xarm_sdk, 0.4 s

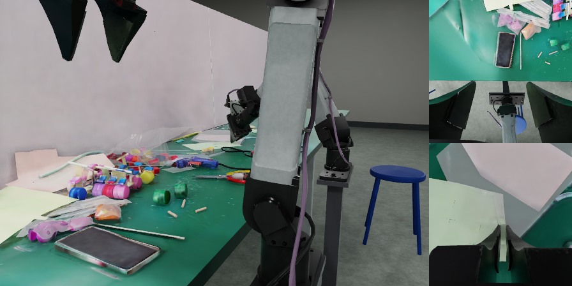R 444 -611 22, 70 -49 -52, -53 -85 8, 9. L 270 348 313, 48 0 -88, 0 -100 1, 87. Camera -95 730 275, 42 -89 -18, -91 -42 0
right.set_servo_cartesian([444.3, -610.7, 22.0, 171.4, -58.1, -24.6])
right.set_gripper_position(84)
left.set_servo_cartesian([270.2, 347.8, 312.8, 179.7, -28.8, 0.3])
left.set_gripper_position(850)

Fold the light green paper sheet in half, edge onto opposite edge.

right.set_servo_cartesian([467.8, -587.7, 111.8, 141.5, -50.5, 0.2])
right.set_gripper_position(0)
